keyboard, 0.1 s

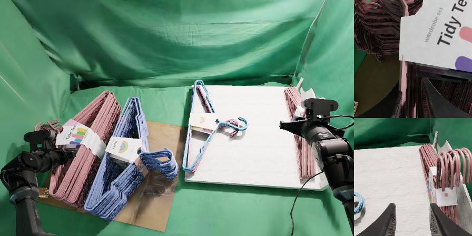R 343 631 381, 16 63 76, 98 -1 -20, 32. L -454 700 324, -11 81 58, 98 0 18, 15. Camera 910, -7 84 54, 100 8 0

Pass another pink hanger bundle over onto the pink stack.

R> d10 w2 q1 x1 L> f1 x15
